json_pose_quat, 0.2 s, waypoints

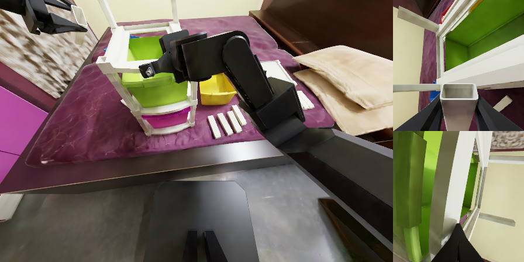R 581 108 408, 76 52 -38, 32 21 92, 0. L 625 343 485, 69 -49 -54, -65 -9 -75, 38. Base. Camera 220 26 590, 50 0 -87, 0 -100 0
{"right": {"position": [0.581, 0.108, 0.408], "rotation": [0.257, 0.391, 0.733, 0.493], "gripper": 0.000}, "left": {"position": [0.625, 0.343, 0.485], "rotation": [0.116, -0.573, 0.664, -0.466], "gripper": 0.038}, "base": [0.000, 0.000, 0.000]}

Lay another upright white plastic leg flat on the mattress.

{"right": {"position": [0.582, 0.107, 0.386], "rotation": [0.248, 0.397, 0.747, 0.472]}, "left": {"position": [0.627, 0.358, 0.473], "rotation": [0.131, -0.568, 0.672, -0.457], "gripper": 0.000}}
